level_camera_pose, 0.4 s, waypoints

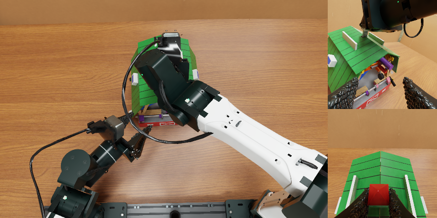R 3 518 338, -5 51 86, 100 1 6, 22. L -67 552 168, 65 8 75, 75 -24 -62, 59. Camera 789, 0 94 35, 100 0 0
R501629335495551586600501506022 L483638292565508575575476438059

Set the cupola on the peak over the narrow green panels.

R501632335494551586600501506008 L483638292565509575575476438060
